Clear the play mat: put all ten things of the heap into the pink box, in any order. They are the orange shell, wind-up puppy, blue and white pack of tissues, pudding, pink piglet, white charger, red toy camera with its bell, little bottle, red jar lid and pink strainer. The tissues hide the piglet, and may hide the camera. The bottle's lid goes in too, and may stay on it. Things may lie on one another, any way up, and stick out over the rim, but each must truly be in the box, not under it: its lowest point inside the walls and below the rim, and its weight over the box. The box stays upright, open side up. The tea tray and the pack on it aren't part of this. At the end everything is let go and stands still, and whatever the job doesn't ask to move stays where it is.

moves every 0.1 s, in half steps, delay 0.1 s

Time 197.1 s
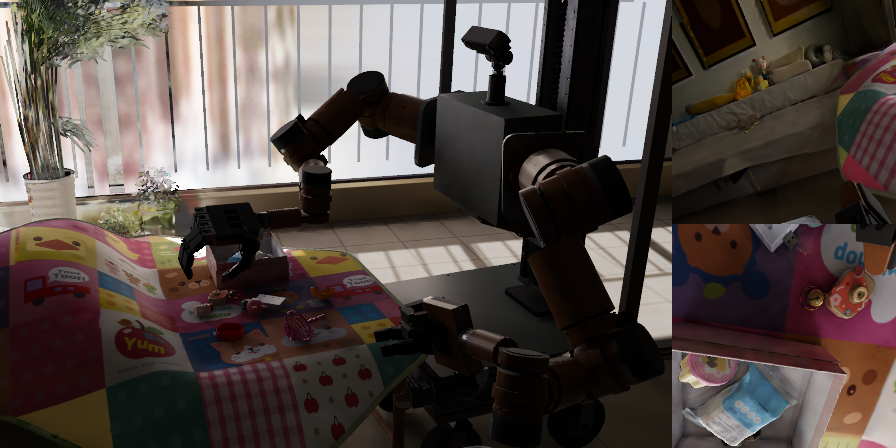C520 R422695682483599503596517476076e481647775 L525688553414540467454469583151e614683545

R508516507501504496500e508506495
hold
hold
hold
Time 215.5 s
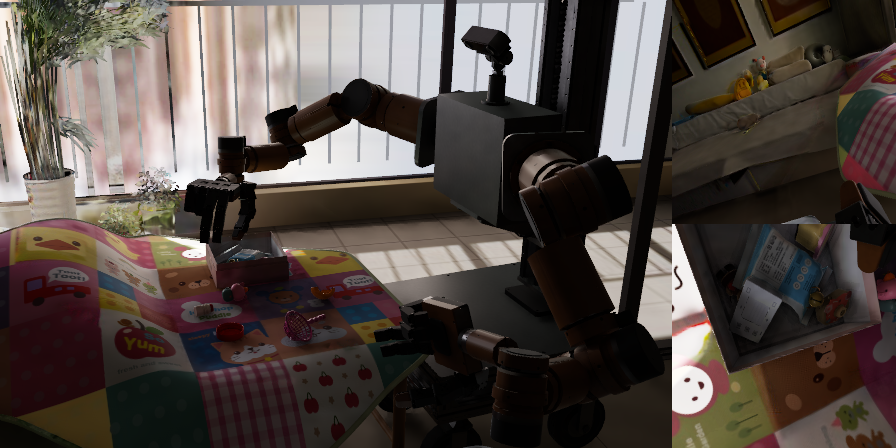C520 R423680705505594466570521568100e465657835 L525688553414540467454469583151e614683545

R485496418488532510500e528554451
R488502428491534507500e534552448
R493506438496536505500e538550448
R501512451502536501500e541546447
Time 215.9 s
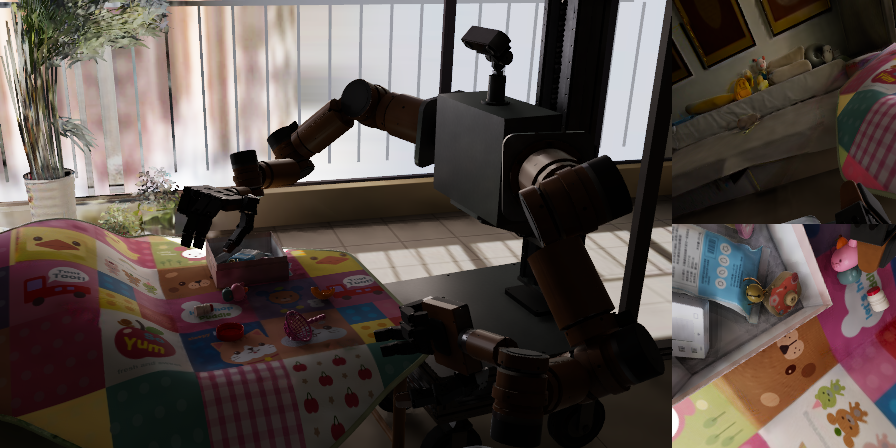C520 R420681690489592463584528546100e472667824 L525688553414540467454469583151e614683545

R507518462507532498500e542542447
R515524471511530498500e544536448
R523528478512528496500e549536447
R531532486514524490500e547530451
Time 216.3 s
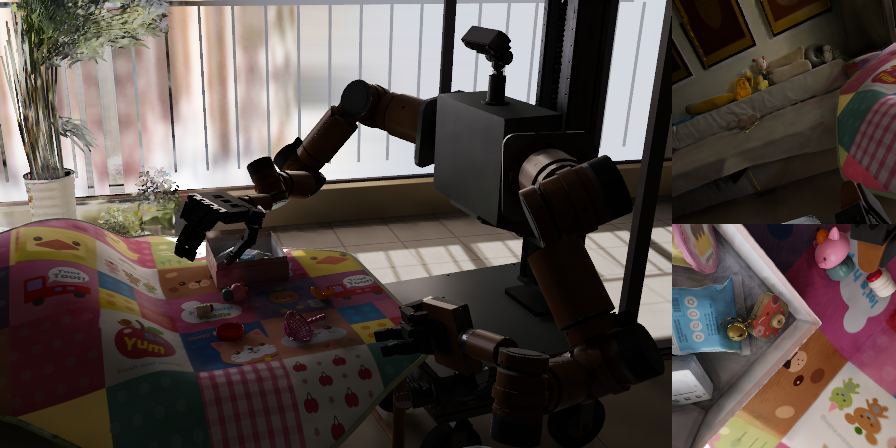C520 R422687686483596476593523527099e482675814 L525688553414540467454469583151e614683545

R537532492520518492500e543524456
R541530498518514492500e541520462
R542528500516512491500e538516465
R540524502514510490500e532512469
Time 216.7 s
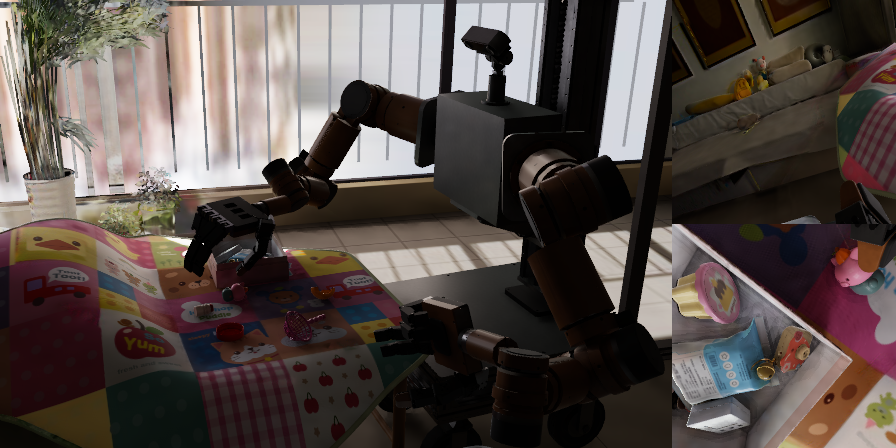C520 R429693686486599490597516520099e489679806 L525688553414540467454469583151e614683545

R535518502513506494500e526508475
R526512503510502495500e519506483
R516508502506502496500e512504491
R504502499e504502495
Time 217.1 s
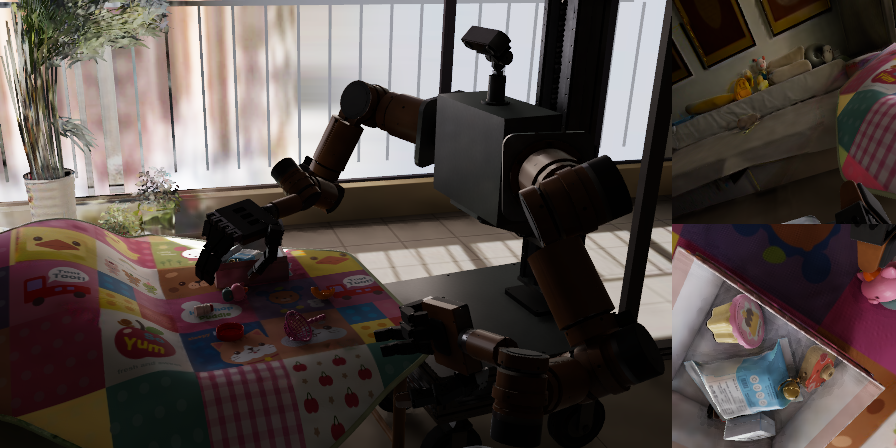C520 R435696687490600498598510518099e493680802 L525688553414540467454469583151e614683545

hold
hold
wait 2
R500512500
R500524500
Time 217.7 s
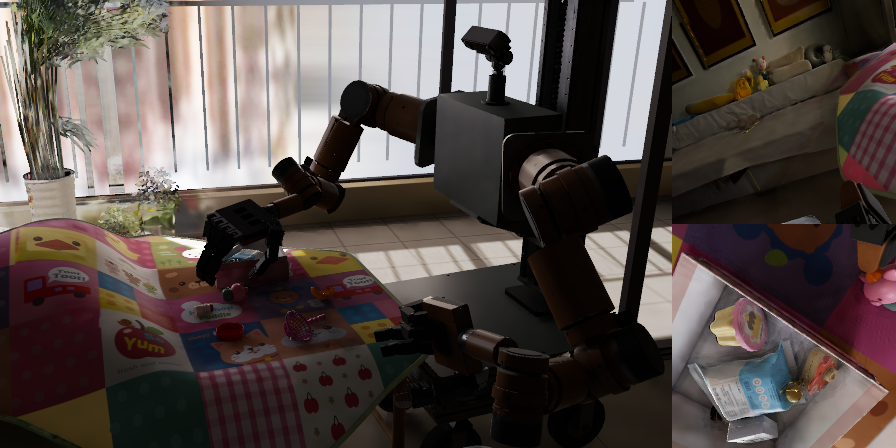C520 R435697686490599498598510518099e495681802 L525688553414540467454469583151e614683545

R502530501
R502530501
R500528500
R500528500
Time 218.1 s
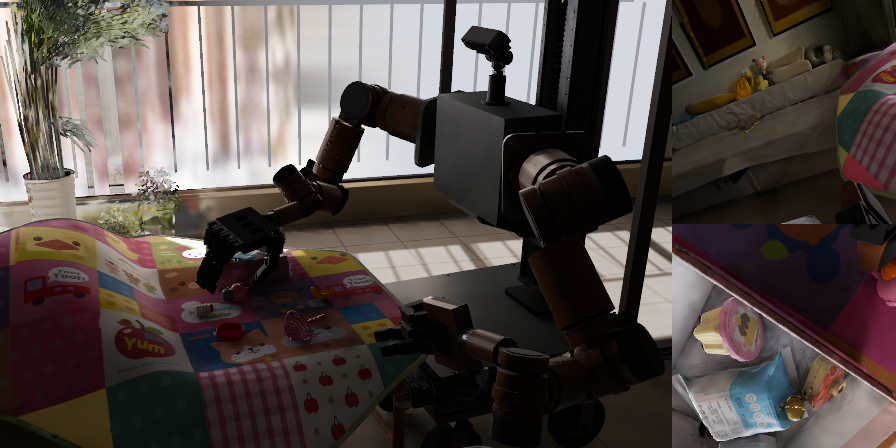C520 R435703686490599498598510518099e497682802 L525688553414540467454469583151e614683545

R500522500
R500518500
R500518500
R502510501500500500460
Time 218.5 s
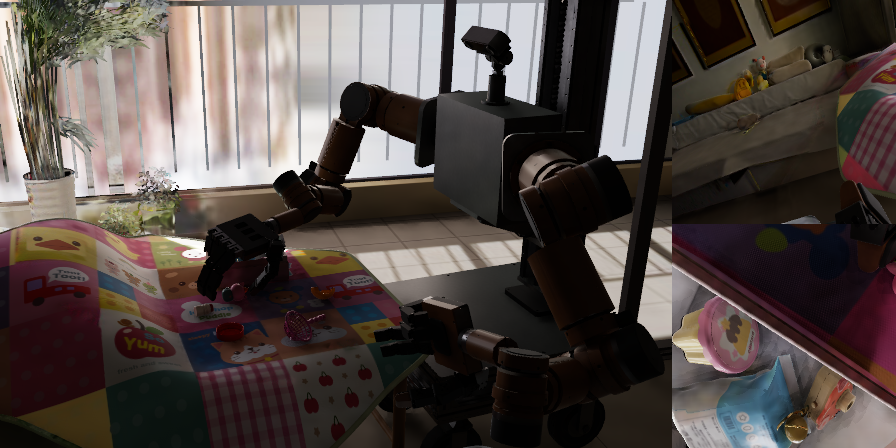C520 R435707686490599498598510518081e499683802 L525688553414540467454469583151e614683545

R500502500500500500460
R499500502500500500475
R499500502500500500477
R500500500500500500494
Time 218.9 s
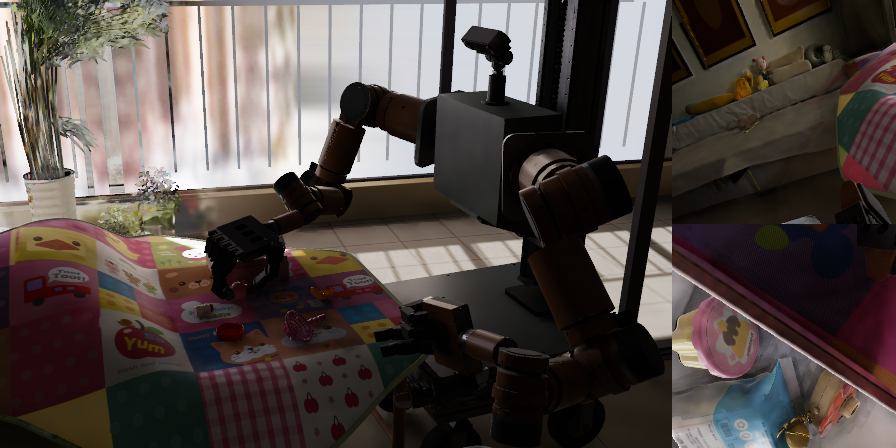C520 R435707686490599498598510518033e500683802 L525688553414540467454469583151e614683545

hold
hold
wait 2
R500452500
R500402500
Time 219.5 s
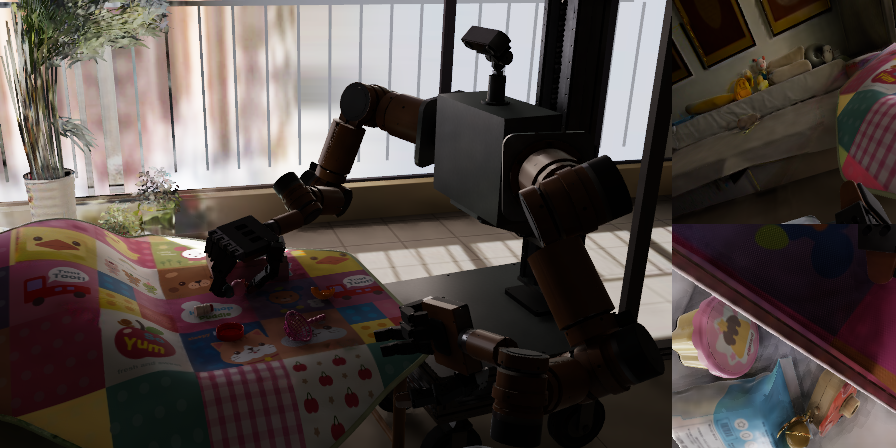C520 R435700687491600499598509517036e496682803 L525688553414540467454469583151e614683545

R507392522
R518400545
R525418566
R529430579
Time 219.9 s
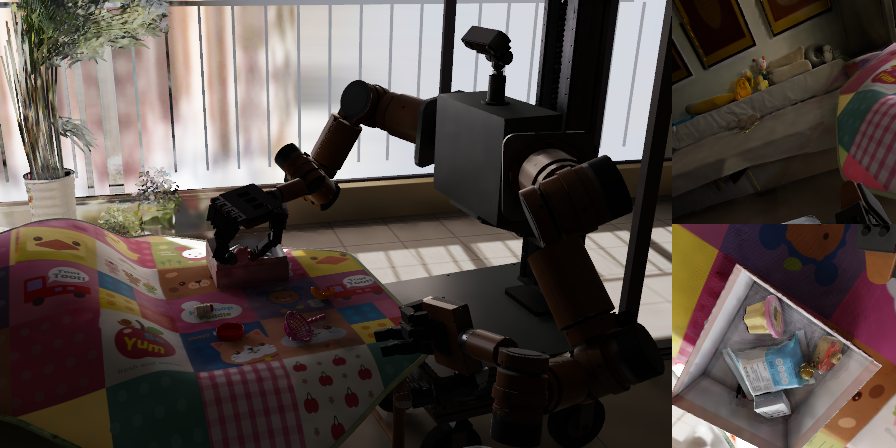C520 R444682692495600496598506520035e478662806 L525688553414540467454469583151e614683545

R507428615503504510500e295096543
R491422650505510510500e387052506
R455436637502514511500e447156504
R421446618501520515500e484266515
